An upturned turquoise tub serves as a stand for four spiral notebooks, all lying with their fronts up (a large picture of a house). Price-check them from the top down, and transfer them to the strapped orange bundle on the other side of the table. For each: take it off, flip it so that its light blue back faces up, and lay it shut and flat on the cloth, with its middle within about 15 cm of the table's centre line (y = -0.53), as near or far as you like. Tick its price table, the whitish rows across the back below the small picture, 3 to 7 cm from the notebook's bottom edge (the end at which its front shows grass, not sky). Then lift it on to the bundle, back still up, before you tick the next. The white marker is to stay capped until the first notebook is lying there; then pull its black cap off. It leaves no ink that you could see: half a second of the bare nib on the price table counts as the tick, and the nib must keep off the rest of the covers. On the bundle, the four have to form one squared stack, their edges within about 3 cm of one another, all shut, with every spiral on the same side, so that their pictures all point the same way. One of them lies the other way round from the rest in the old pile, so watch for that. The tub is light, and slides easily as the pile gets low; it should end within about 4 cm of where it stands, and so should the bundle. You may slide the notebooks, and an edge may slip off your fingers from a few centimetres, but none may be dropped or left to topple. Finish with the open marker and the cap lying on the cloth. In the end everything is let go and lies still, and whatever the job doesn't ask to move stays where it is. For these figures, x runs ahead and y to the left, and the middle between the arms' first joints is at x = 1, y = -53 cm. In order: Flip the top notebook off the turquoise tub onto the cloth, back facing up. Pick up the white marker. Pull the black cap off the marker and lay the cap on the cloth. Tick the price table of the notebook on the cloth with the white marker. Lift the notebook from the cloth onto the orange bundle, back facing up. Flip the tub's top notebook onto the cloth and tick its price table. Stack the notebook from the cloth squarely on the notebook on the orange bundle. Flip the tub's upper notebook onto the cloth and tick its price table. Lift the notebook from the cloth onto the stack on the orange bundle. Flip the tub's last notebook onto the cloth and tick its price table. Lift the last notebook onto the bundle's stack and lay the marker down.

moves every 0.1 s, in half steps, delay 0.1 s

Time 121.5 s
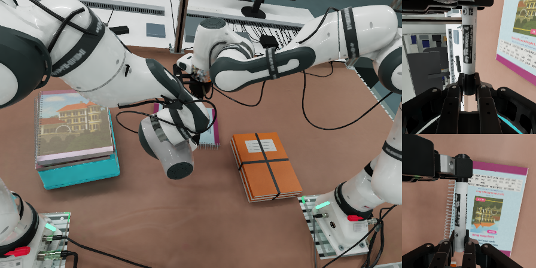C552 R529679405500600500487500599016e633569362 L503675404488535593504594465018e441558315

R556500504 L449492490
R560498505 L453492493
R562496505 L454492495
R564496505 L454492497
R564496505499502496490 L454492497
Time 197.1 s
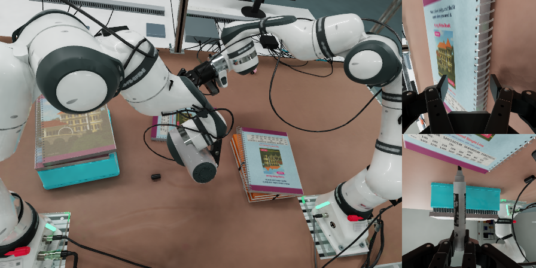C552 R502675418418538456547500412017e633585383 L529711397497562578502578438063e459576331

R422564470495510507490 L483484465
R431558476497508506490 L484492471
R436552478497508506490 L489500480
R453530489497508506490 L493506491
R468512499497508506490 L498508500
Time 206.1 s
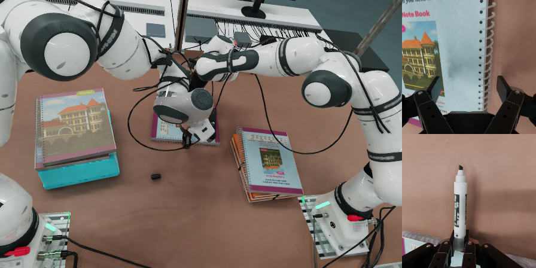C552 R524718455469595494595531502016e617601381 L525715402498595532500532405079e446576345

R505486491 L512512504
R503490494 L512512504
R500496498 L512512504
L512512504
R498504502 L512512504
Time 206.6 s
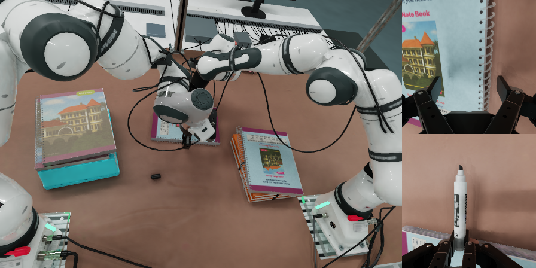C552 R525716453469595494595531501016e618599380 L525715402498595532500532405079e446576345

R496504501 L512512504
R495504503 L512512504
R495502503 L512512504
R497502504 L512512504
R497504504 L512512504
R497504504 L512512504
R497502504 L512512504
R497504504 L512512504
R497504504 L512512504
R497502504 L512512504
R497502504 L512512504
R497502504 L512512504
R497502504 L512512504
R497502504 L512514504
R495500505 L512516504
R495500503 L512518504
R497500504 L512520504
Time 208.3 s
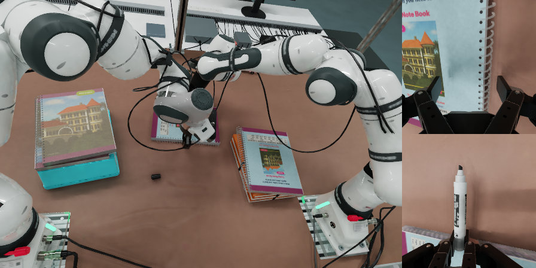C552 R525716453469595494595531501016e618599380 L525715402498595532500532405079e446576345

L500500500500500500500
hold
L500498500
L498496498
hold
R502494500 L498494498
R502490500 L498490498
R502464500 L498474498
R504440503 L498458498
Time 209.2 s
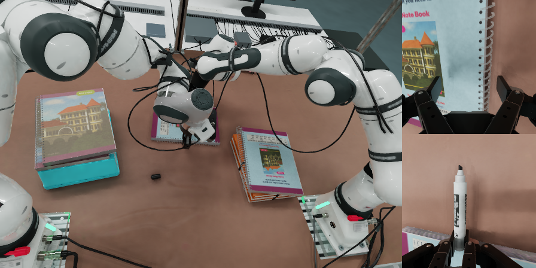C552 R524716454468595494595532502016e618599380 L525715402498595532500532405079e446576345

R507430509 L503458494
R512424512 L504462486498496498500
R517456507 L500478484
R520492499497502495490 L498494486
R520524489497502493490 L493504491
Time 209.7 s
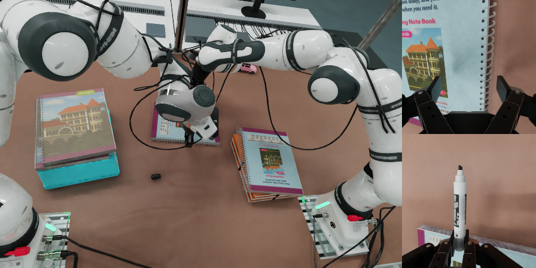C552 R523707457467594495594534502016e619597380 L527713402500595531500531405079e446575344

R519542483497502493490 L493512493
R517542480 L493516495
R513536482 L494518497
R509526483 L498516500
R507518483 L502512502
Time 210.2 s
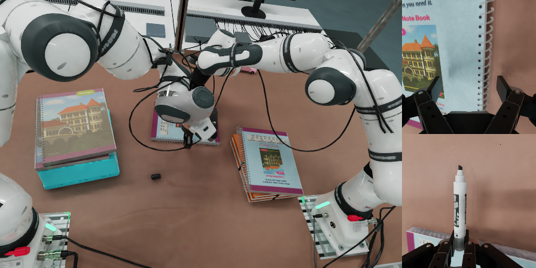C552 R524714455469595493595532502016e618599381 L526716401499595530500530405079e446576345

R507514483 L504506503
R507514483 L504502503
R507510483 L504498503
R509508483 L504496503
R508506485 L502496502
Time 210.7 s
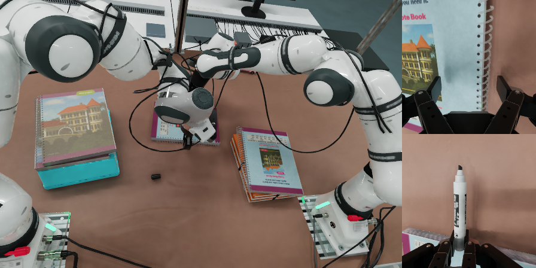C552 R524716454469595493595532502016e618600381 L526717402499595530500530405079e447577345

R508504487
R508502487
R508502487
R508500487
R508496489
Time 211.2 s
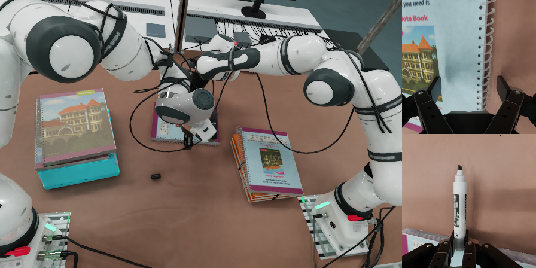C552 R524717454469595494595532501016e617600381 L527717402499595531501531405079e447577345

R507492493
R507490495
R507488497
R504492499
R504496499
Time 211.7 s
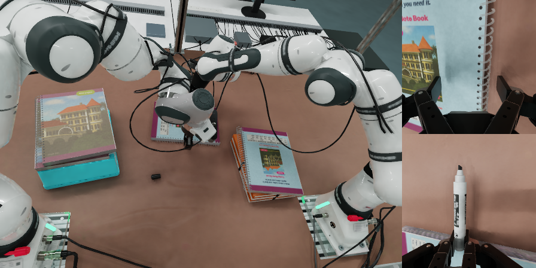C552 R525716453469595494595531501016e618599380 L527717402499595531502531405079e447577345

hold
R502504500
R500504502
R500504502
R500504502
R500504502
R500504502
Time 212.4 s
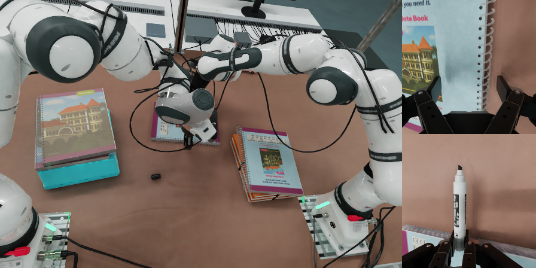C552 R525716452469595494595531501016e618598380 L527717402499595531502531405079e447577345

R500504502
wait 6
L498500502
L498502502
L498504502
L498506502
L498508502
L498510502
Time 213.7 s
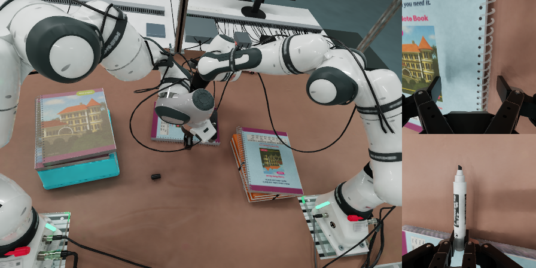C552 R526716452469595494595531501016e618598380 L527717402499595531502531405079e447577345

L498512502
L498514502
L500500500
hold
hold
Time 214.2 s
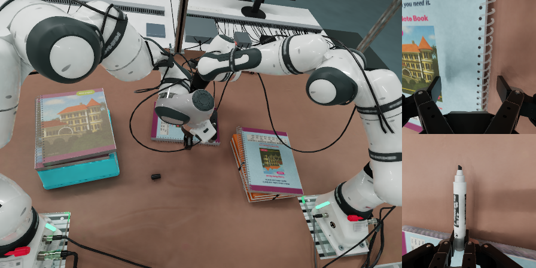C552 R526717452469595494595531501016e618599380 L527717402499595531502531405079e447577345

hold
R498496502
R498494502
R498494502
R498496500
R500496498
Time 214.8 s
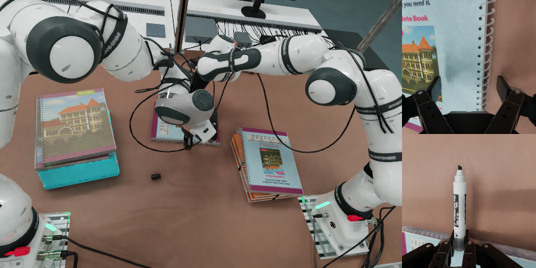C552 R525716453469595494595531501016e618599380 L527717402499595531502531405079e447577345

R501496492 L500502500
R502496486
R501496480 L499504504
R502496474 L499504506
R503496466 L500504512
R504496460 L499504518
R503496450 L501504522
R505496442 L500504528
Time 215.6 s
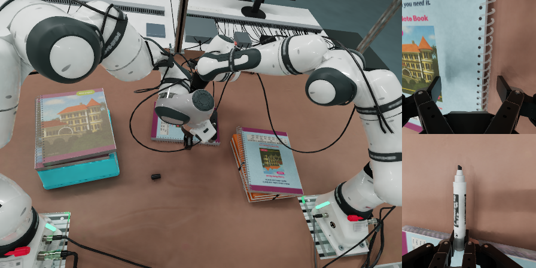C552 R525717452469595494595531501016e618599380 L527717402499595531502531405079e447577345

R506494434 L499504534
R507496428 L500504538
R507496426 L500504540
R507496426494498499490 L500504542
R507496426492498499490 L500504542
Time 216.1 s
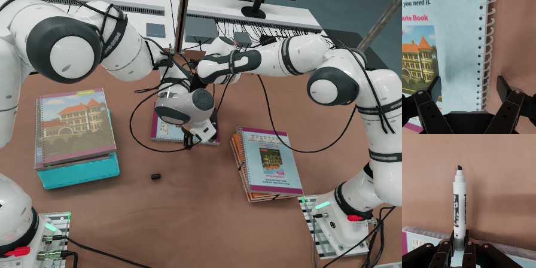C552 R525716452468595497595532502016e618598379 L527717402499595531502531405079e447577345

R507496426492498499490 L500504542
R507496426492498497490 L500504542
R507496424490498497490 L500504542
R507496426490498497490 L500504542
R507496424490498497490 L500504542
